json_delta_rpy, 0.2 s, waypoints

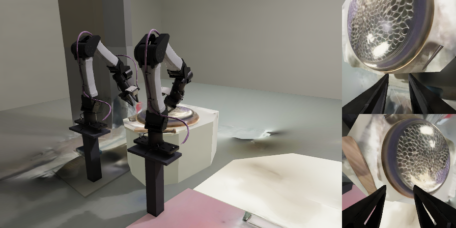R 266 -100 118, 21 49 -85, 94 15 32, 54. L 297 193 98, 29 -39 -87, -93 9 -35, 38. Camera -694 -806 455, 77 56 -30, 59 -81 0

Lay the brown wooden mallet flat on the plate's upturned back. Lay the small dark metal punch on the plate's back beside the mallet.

{"right": {"position": {"x": -54.1, "y": 11.6, "z": -15.4}, "rotation": {"roll": -10.2, "pitch": 10.9, "yaw": 2.6}, "grip": 0.65}, "left": {"position": {"x": -31.3, "y": -11.0, "z": 7.1}, "rotation": {"roll": 8.4, "pitch": 6.3, "yaw": -4.8}}}
